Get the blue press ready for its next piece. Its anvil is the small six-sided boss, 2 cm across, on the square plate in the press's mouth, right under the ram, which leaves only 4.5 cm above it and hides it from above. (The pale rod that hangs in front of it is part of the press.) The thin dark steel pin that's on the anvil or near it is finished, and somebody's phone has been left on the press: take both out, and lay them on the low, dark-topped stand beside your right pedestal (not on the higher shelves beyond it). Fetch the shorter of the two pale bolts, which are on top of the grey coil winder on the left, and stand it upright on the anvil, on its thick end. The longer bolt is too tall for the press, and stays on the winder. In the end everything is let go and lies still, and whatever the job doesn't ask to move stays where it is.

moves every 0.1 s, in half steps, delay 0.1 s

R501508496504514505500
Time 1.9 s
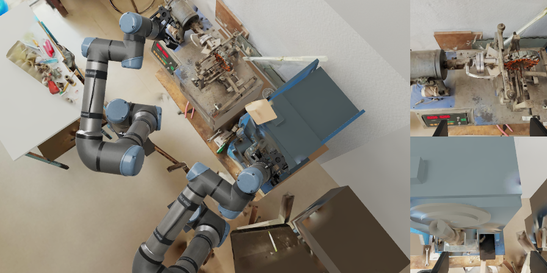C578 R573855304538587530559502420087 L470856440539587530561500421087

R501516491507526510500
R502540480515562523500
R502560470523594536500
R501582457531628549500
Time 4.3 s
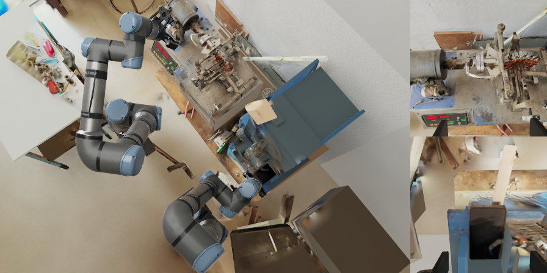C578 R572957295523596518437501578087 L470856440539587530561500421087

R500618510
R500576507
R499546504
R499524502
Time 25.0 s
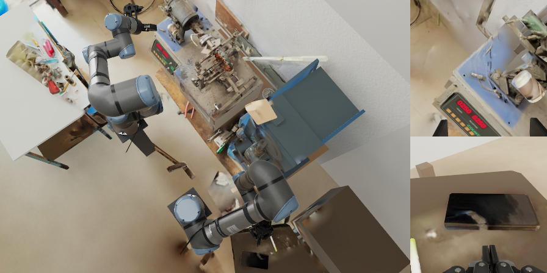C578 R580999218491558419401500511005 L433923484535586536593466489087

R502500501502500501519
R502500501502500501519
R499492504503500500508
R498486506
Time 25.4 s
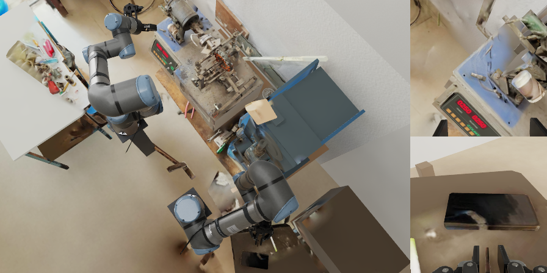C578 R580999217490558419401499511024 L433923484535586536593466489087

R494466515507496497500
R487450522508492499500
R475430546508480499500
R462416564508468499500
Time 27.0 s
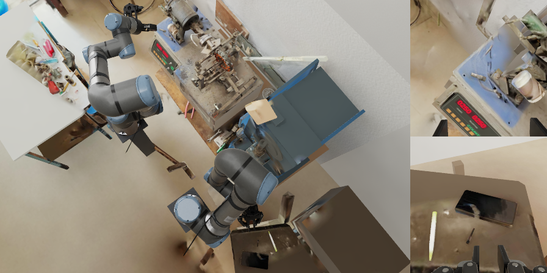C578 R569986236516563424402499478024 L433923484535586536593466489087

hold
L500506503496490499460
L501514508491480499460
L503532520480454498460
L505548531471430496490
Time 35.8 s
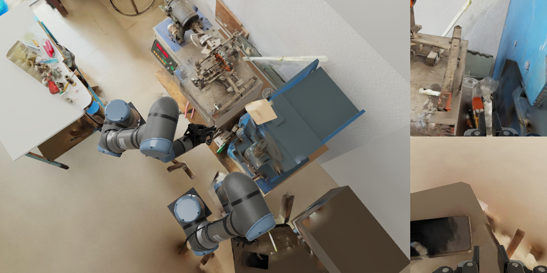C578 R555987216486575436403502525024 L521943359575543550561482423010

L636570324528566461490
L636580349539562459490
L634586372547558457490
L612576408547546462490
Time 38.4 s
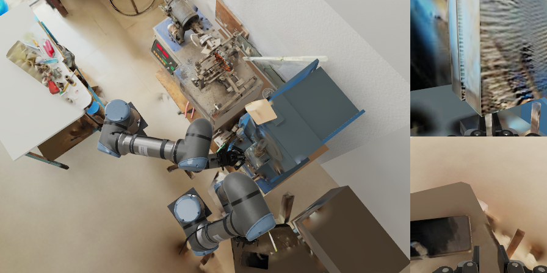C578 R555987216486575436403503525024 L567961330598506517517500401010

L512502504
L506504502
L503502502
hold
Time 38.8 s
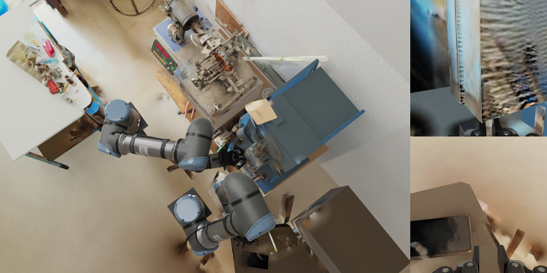C578 R555987216486575436403503525024 L569961330598506517517500401010

hold
hold
L502500501500500500514
L500500500500500500513
L500500500500500500513
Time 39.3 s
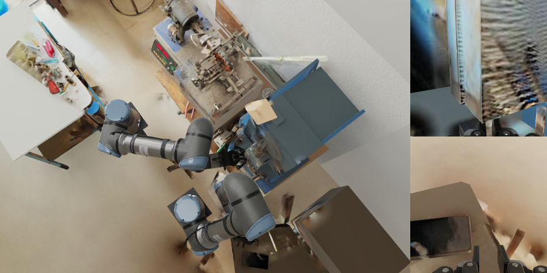C578 R555987216486575436403503525024 L569961330598506517517500401010

L500500500500500500513
L496500499500500500505
L493500500
L482498497
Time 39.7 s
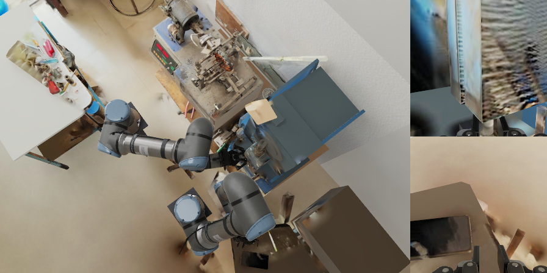C578 R555987216486575436403503525024 L569961330598506517517500401023

L471498496
L450500491
L435500488
L414500486
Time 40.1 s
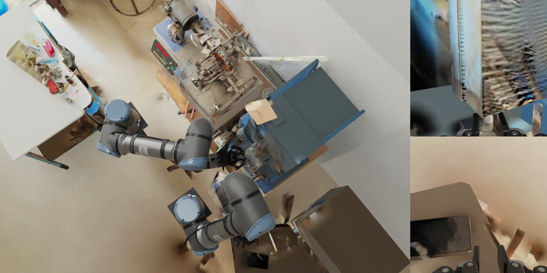C578 R555987216486575436403503525024 L566961330598506517517500401023

L399500483
L392500483
L389502483
L407502486
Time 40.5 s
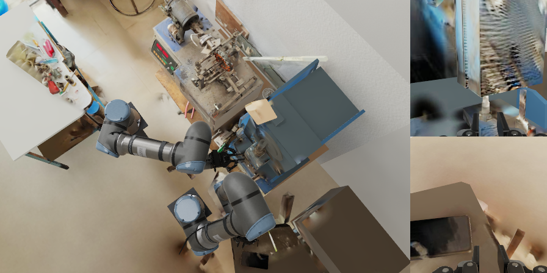C578 R555987216486575436403503525024 L554961328598505517517500401023

L423502487
L449500493
L466500496
L480500498
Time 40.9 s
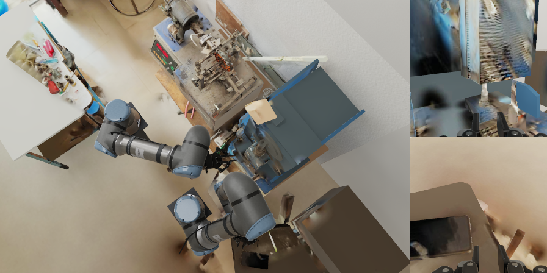C578 R555987216486575436403503525024 L546961327598505517517500401023

L488500499
L493502500
L494502501
hold
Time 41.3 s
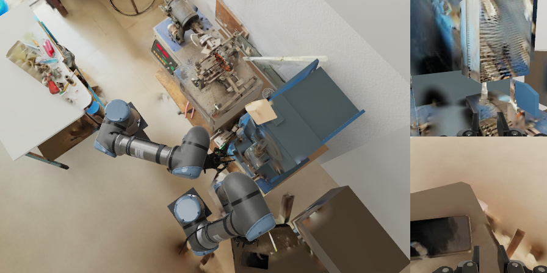C578 R555987216486575436403503525024 L545961326598506517517500401023

hold
hold
hold
hold
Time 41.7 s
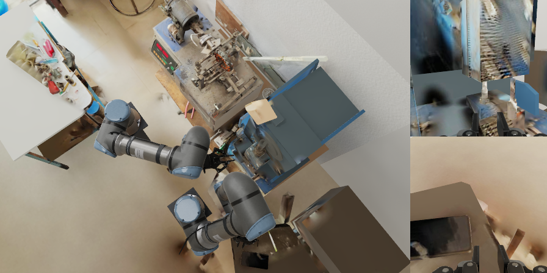C578 R555987216486575436403503525024 L544961326598506517517500401023

hold
hold
hold
hold
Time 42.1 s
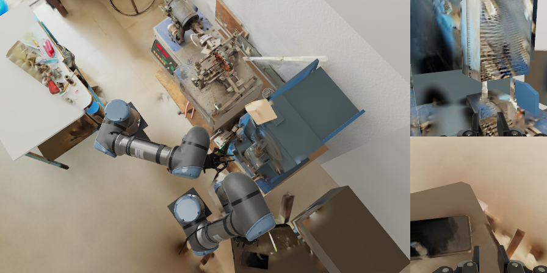C578 R555987216486575436403503525024 L544961326598506517517500401023

hold
hold
hold
hold
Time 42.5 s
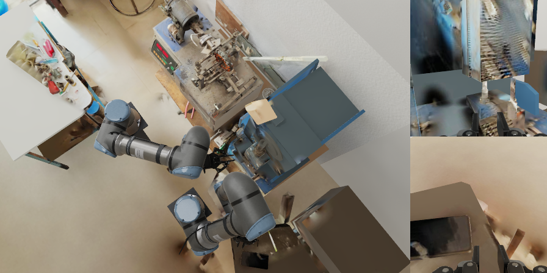C578 R555987216486575436403503525024 L544961327598506517517500401023

done
